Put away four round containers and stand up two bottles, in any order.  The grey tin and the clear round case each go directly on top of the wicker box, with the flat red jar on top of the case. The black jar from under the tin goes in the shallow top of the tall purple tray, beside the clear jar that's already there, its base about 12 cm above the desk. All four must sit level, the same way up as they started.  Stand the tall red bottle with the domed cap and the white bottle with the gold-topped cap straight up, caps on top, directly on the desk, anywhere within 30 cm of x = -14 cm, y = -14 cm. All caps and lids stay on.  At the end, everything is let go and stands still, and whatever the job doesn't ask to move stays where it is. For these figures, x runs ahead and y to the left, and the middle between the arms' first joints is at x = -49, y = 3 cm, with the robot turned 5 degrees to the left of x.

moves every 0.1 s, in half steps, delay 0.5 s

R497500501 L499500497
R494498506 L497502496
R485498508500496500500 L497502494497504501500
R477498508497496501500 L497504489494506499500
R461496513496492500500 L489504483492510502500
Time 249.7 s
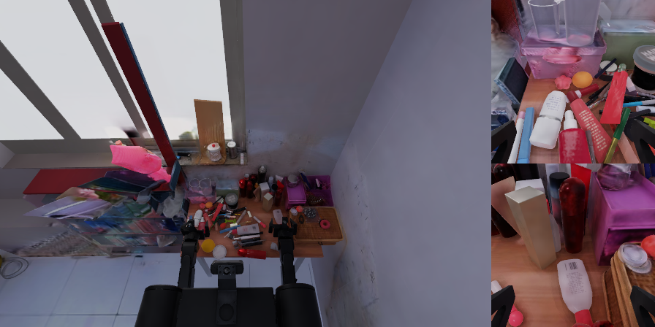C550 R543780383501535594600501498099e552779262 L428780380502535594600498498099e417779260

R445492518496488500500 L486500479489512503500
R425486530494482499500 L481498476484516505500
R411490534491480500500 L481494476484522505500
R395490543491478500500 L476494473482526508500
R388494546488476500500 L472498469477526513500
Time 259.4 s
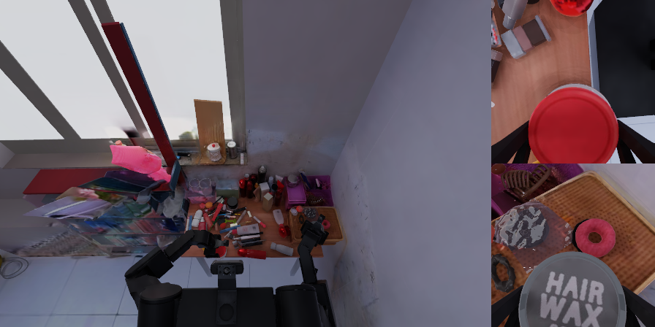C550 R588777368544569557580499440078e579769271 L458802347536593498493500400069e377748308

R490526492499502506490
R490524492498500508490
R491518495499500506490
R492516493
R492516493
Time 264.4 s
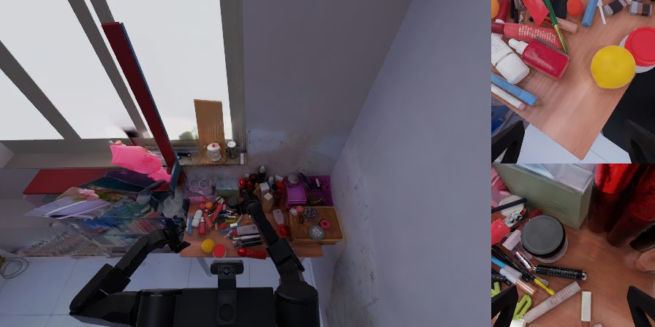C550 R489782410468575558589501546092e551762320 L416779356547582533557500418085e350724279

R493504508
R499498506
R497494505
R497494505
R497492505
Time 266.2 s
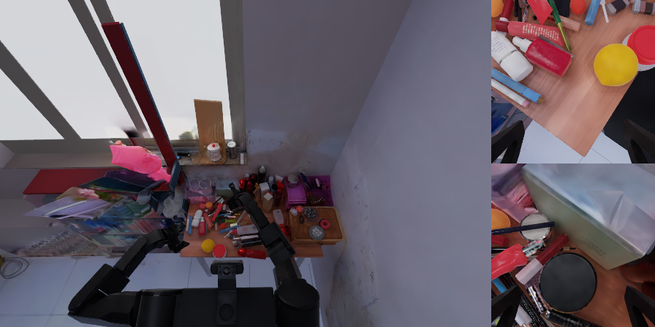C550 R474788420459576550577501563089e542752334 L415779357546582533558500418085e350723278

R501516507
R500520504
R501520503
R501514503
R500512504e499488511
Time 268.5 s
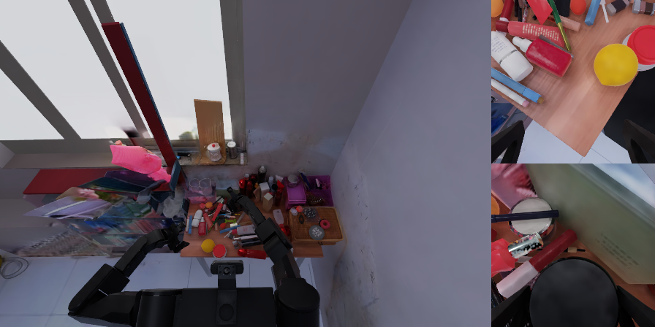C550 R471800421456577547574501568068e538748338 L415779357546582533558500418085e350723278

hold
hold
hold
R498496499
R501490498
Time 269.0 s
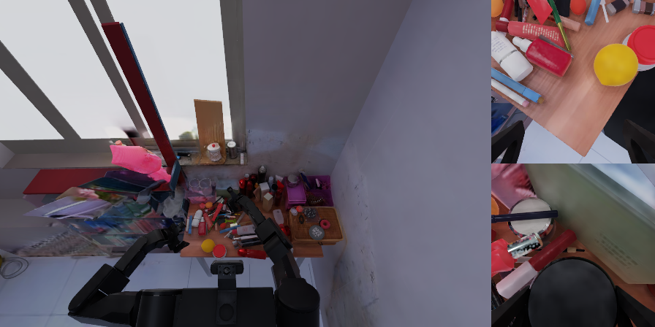C550 R471800421456577547574501567068e538748338 L415779357546582533558500418085e350723278

R504478497
R505468498
R513452498502504501490
R529446497502510501490
R542432493504512505490
R549430481502514505490
R559420475502516505490
R566412475504518505490
R580410475506520506490
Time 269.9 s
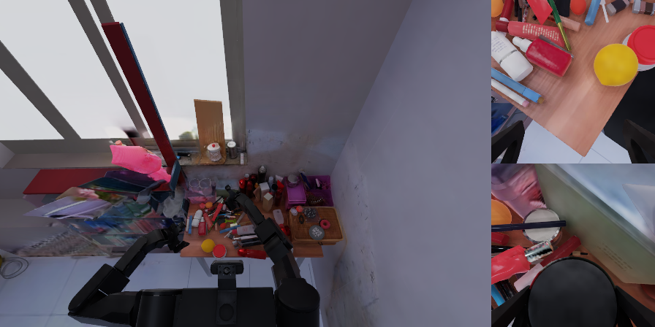C550 R471791421459578548575499566068e541749337 L415779357546582533558500418085e350723278

R592412473505522503490
R608422477505524503490
R616426484506524501490
R628438490504524500490
R633444495504522500490
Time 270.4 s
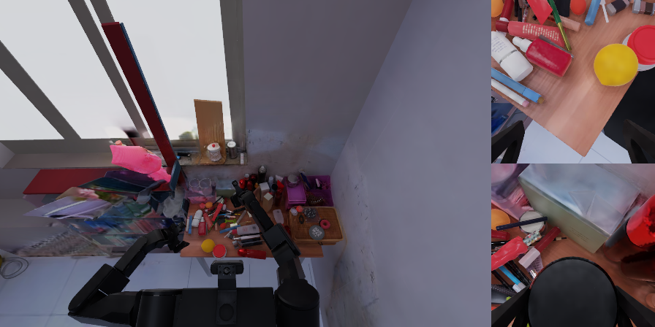C550 R482775415466578552583500555068e549753332 L415779357546582533558500418085e350723278

R637458500503524499490e588474477
R637466504502524501490e590468476
R638476509502522496490
R635478516503524499490
R629492523502524501490
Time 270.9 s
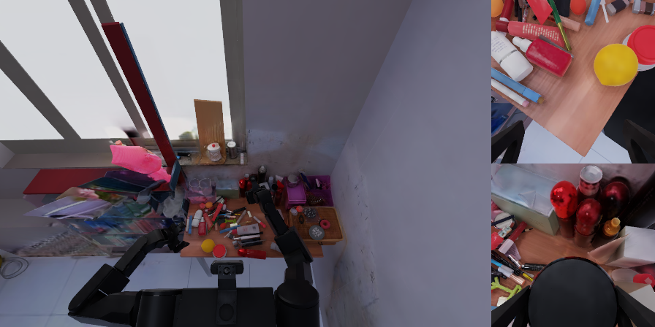C550 R511757411478577559593499536068e565753326 L415779357546582533558500418085e350723278

R628506529500526500490
R621524532496526500490e546470491
R611528535497524501490e539470496
R597530535497522496490
R573542529496518498490
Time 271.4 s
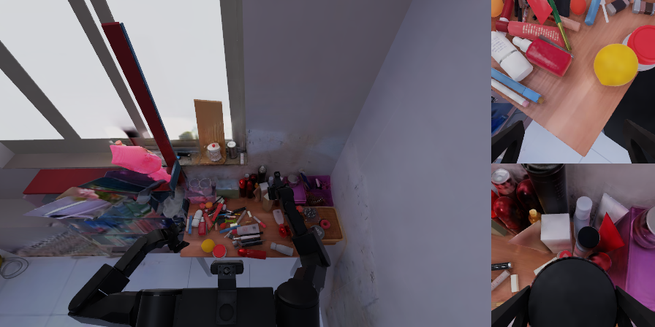C550 R538752413488577563598499519068e579748321 L415779357546582533558500418085e350723278

R555544521497514501490
R542542516497512501490
R526538510498508499490
R513538505497506501490
R502536501
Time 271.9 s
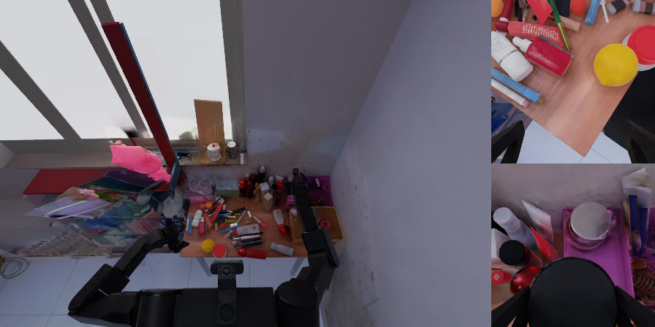C550 R562759422501576564600500499068e586744320 L415779357546582533558500418085e350723278

R498534499
R501524498
R503524495
R502520496
R500518496
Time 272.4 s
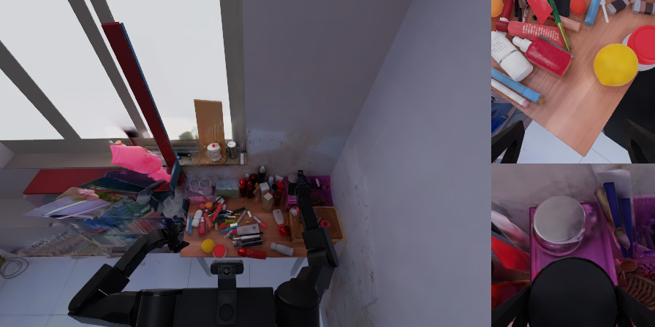C550 R568766425505577564600500493068e585744320 L415779357546582533558500418085e350723278

R499514497
R500512496
R500510496
R500508496
R500508496
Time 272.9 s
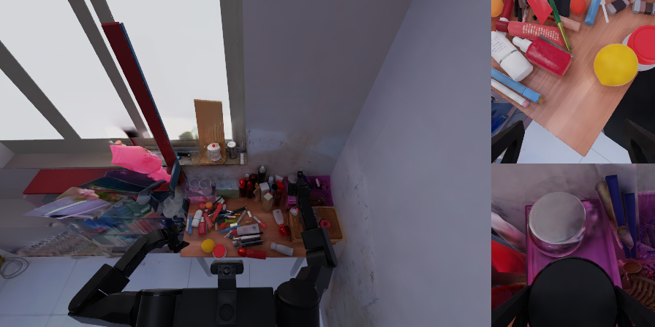C550 R568769426505576564600500492068e584745320 L415779357546582533558500418085e350723278

R499508497
R501504498
hold
hold
R500502500500500500520
R500502500500500500520
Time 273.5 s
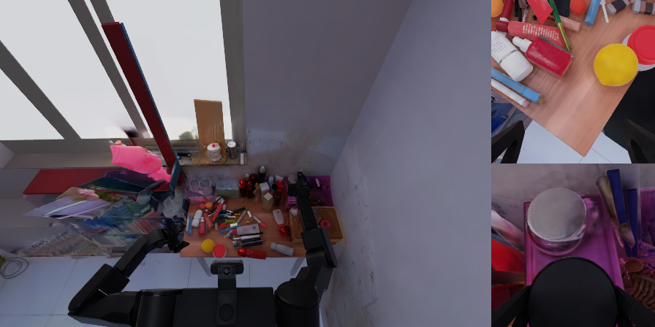C550 R568770425505577564600500492068e584745320 L415779357546582533558500418085e350723278

R500502500500500500514
hold
hold
hold
hold
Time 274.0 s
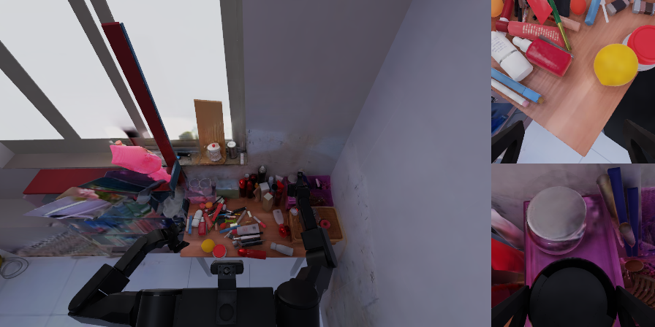C550 R568771425505577564600500492078e584745320 L415779357546582533558500418085e350723278

R499496497
R499490497
R498478495
R499468493
R496456486504494500500
R495454479503492499500
R495456463504490497500
R488460450503488499500
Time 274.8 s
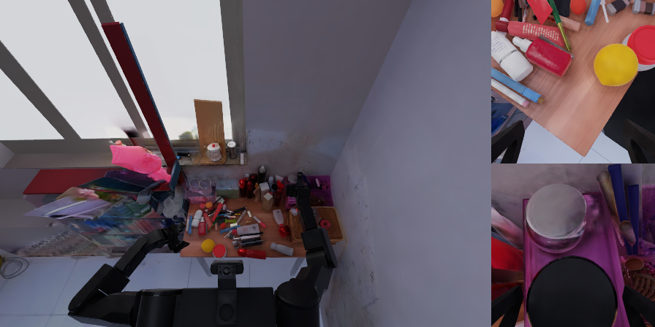C550 R568771425505578563600500492086e584745320 L415779357546582533558500418085e350723278

R469472431502484501500
R455476419504482500500
R440482406503478499500
R432484399503474499500
R423486399504472500500
